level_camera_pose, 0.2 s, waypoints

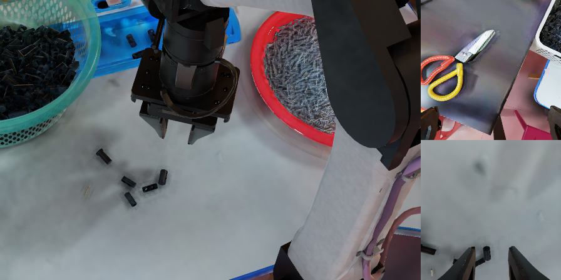R 73 717 479, 2 100 -4, 98 -3 -19, 27. L -329 453 60, -35 88 32, 66 -1 75, 90. Camera 765, 13 83 54, 99 -15 0
R518679370502600496598497481027 L418613265465588532566499575090

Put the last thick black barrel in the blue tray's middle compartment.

R516681363500600500593500463027
